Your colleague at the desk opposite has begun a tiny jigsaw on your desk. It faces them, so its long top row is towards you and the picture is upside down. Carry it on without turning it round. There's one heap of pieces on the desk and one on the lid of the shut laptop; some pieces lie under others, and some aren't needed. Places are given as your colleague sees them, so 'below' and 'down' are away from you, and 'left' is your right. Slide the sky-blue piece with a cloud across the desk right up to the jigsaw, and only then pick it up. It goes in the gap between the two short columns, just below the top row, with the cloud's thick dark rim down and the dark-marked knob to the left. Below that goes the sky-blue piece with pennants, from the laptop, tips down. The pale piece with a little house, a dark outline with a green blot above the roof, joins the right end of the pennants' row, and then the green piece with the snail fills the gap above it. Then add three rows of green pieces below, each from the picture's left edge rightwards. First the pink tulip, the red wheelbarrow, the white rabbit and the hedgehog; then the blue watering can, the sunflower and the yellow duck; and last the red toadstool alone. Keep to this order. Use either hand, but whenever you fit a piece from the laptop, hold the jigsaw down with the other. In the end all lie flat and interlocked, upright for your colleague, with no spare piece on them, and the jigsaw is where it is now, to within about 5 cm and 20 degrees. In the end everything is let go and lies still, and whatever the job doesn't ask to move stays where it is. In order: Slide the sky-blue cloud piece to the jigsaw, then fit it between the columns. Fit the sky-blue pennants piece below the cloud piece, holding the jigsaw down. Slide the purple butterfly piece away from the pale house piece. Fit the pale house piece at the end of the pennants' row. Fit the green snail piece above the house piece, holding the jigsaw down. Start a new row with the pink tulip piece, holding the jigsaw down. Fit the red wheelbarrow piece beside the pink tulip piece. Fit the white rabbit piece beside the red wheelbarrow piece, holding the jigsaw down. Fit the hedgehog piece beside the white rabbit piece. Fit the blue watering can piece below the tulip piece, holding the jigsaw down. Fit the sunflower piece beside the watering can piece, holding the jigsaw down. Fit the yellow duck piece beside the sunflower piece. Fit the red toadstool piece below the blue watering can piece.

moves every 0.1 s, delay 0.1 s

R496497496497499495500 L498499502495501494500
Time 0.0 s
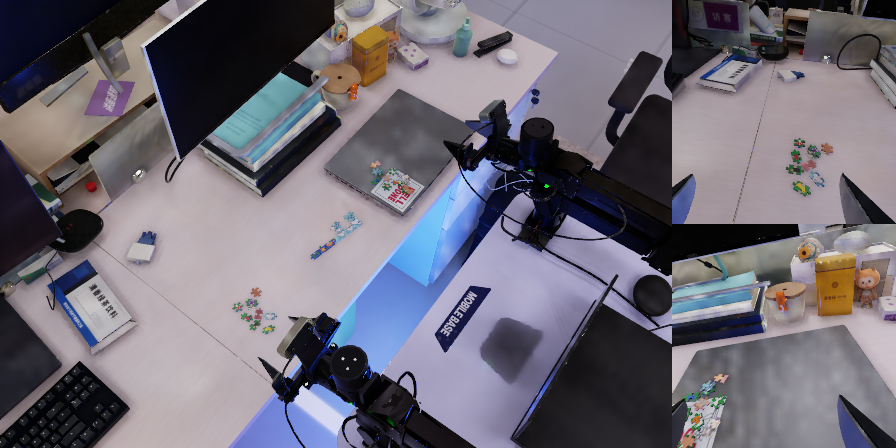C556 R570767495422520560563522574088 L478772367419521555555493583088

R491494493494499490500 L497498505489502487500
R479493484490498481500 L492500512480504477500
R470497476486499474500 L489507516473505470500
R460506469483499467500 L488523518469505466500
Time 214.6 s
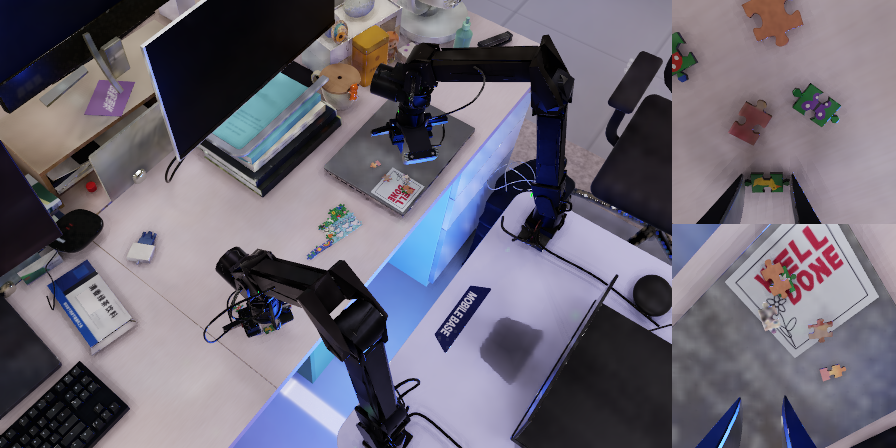C556 R538782484499600500401499484022 L469798386496600504591502540027

L500492500
L502489501
L504486507502499498500
L506484511503499498500
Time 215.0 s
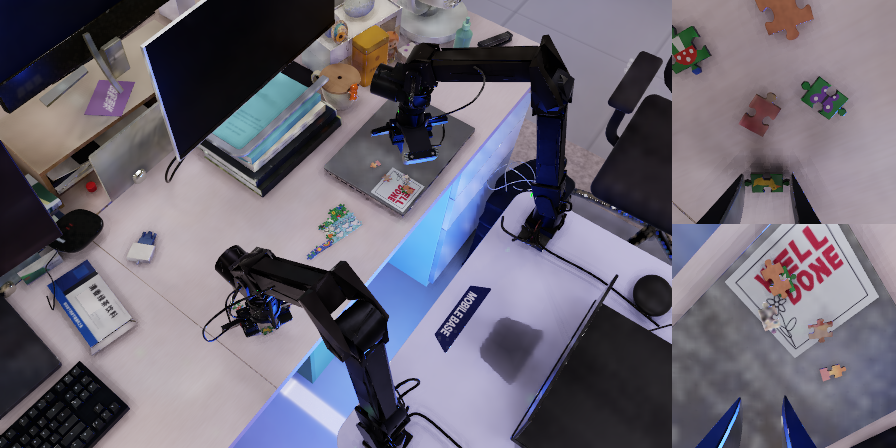C556 R538782484499600500401499484022 L468796385495600502591504541027

L512485522503497498500
L518486533502496498500
L524488549502494497500
L529492557502492496500
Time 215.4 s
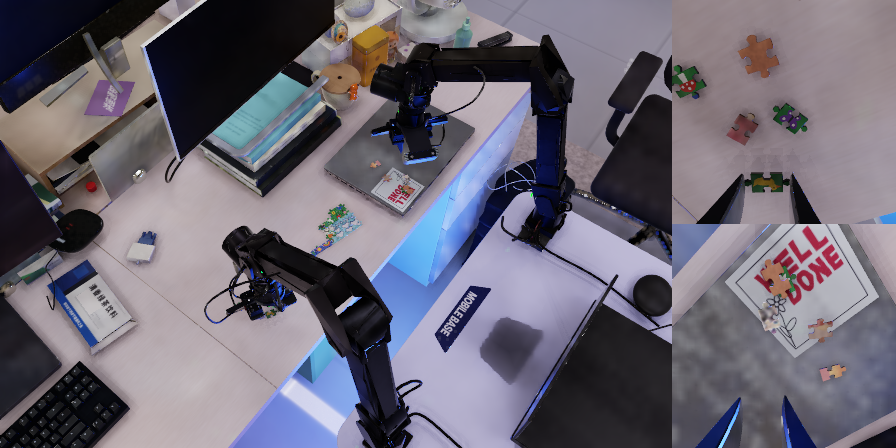C556 R538782484499600500401499484022 L471791394494600503590504544027

L534495567502491496500
L536496572501491496500
L537497574501490497500
L538498573500490497500
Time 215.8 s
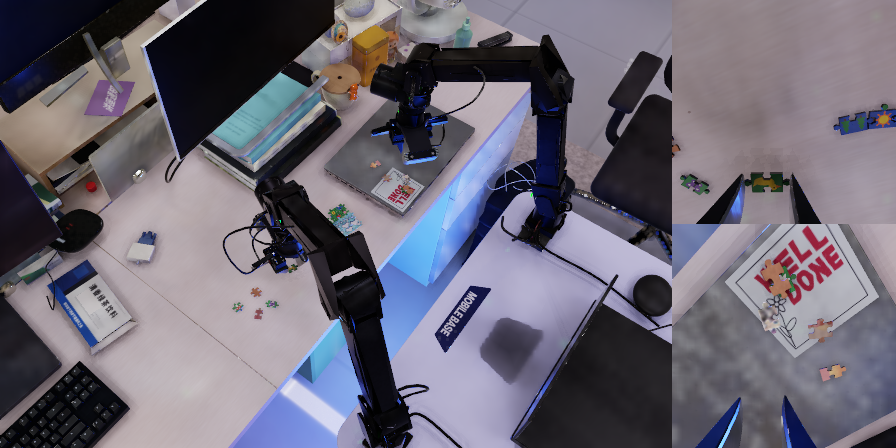C556 R538782484499600500401499484022 L481790421494600504586503551027

L535500566500490497500
L533503559500491496500
L526504545499492496500
L522505536499493497500
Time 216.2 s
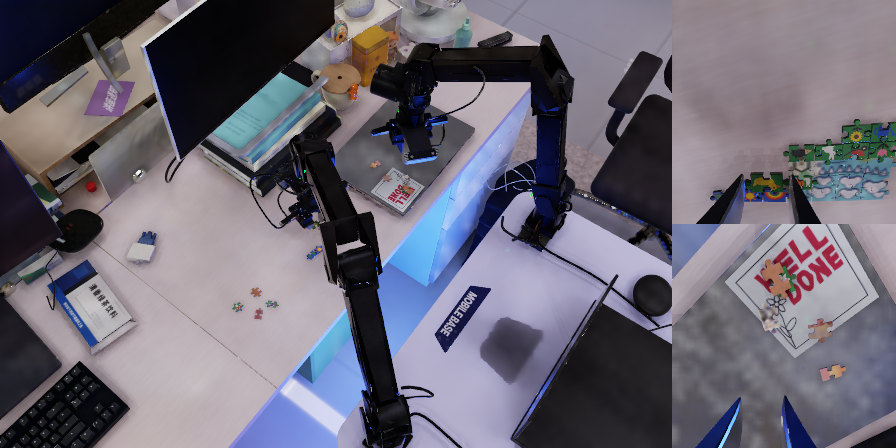C556 R538782484499600500401499484022 L492791447494600505580502559027

L516506520499495497500
L512507510499496497500
L507504502499498497500
L506502498
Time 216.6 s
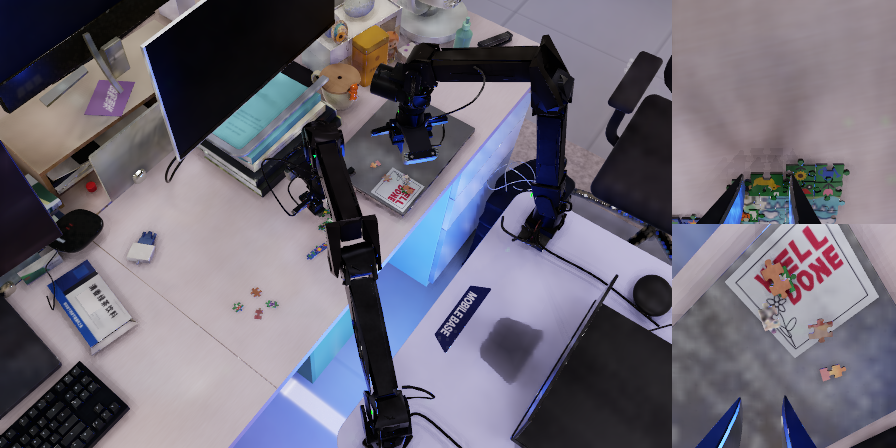C556 R538782484499600500401499484022 L497795455494600503577502564027

L506500497
L505496500
L504492503502500498500
L504492502
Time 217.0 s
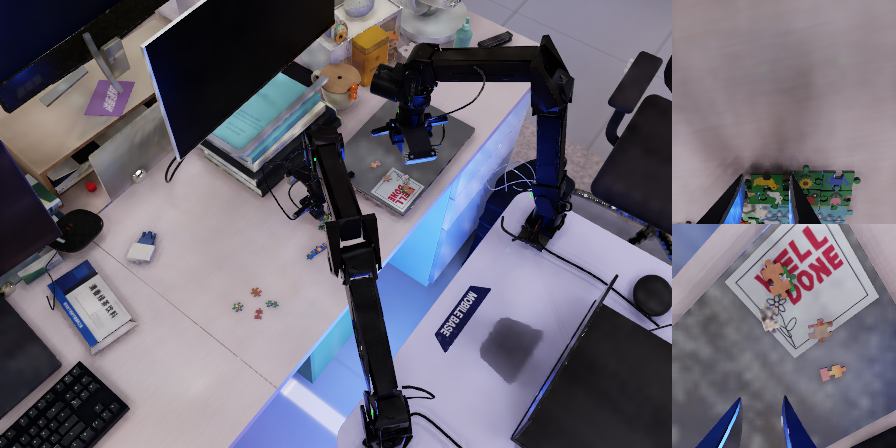C556 R538782484499600500401499484022 L497797454495600501577503564027

L505494501
L505495500
L505496501
L503496501
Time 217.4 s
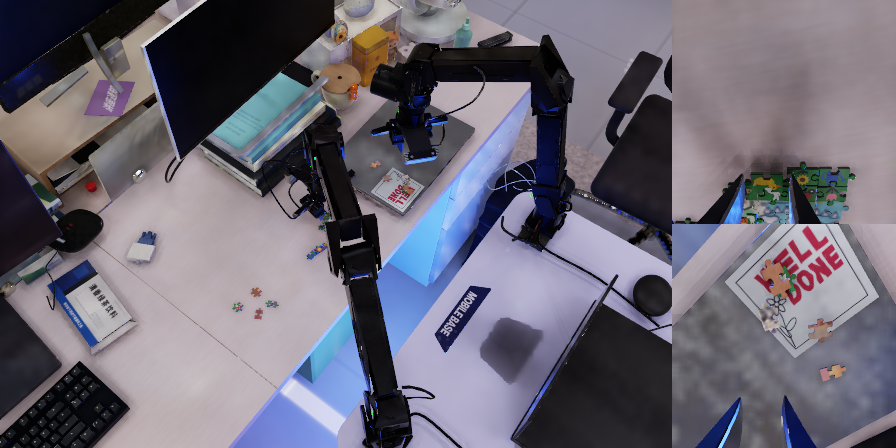C556 R538782484499600500401499484022 L497796455496600502576502564027

L502497501
L501497501
hold
hold
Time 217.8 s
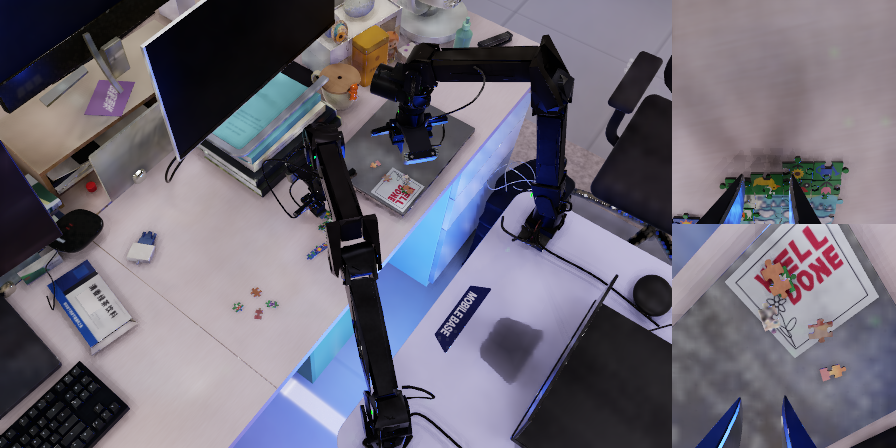C556 R538782484499600500401499484022 L498795455496600502576501564027

hold
hold
L500502499
L499504499
L499503500
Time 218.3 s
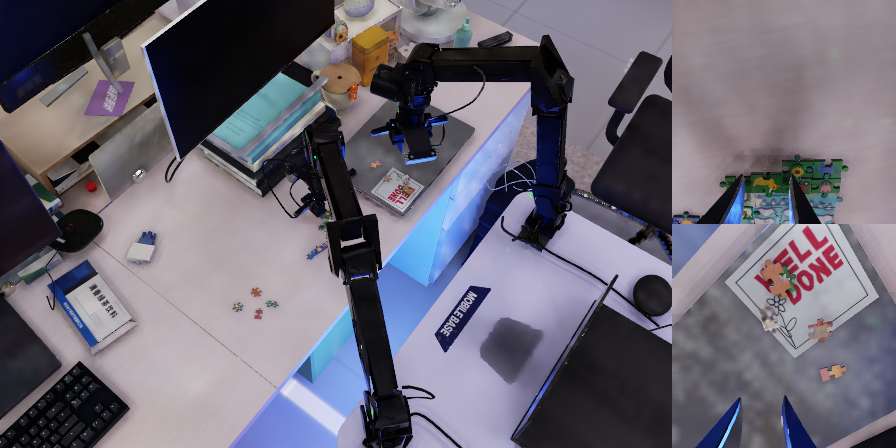C556 R538782484499600500401499484022 L498795455497600502577501564027

hold
L499501501
L499502500
L499502500
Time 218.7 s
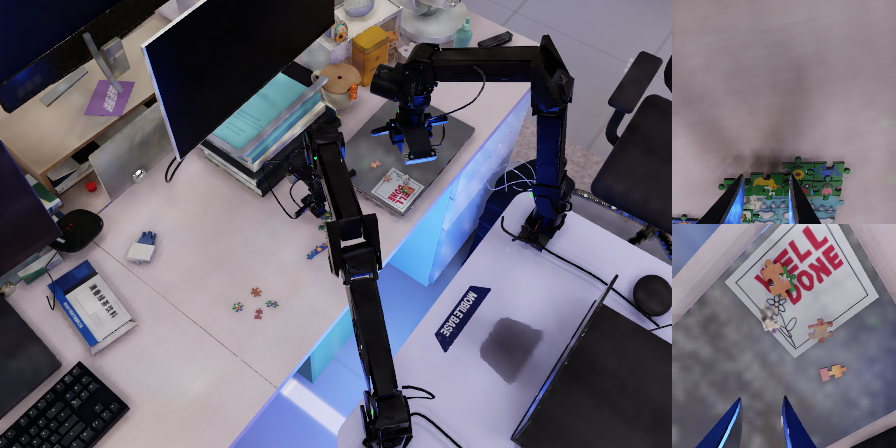C556 R538782484499600500401499484022 L498796454497600502577501564027

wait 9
L500501501
L500502501500501500500
L501502501
L501502501
L501502500
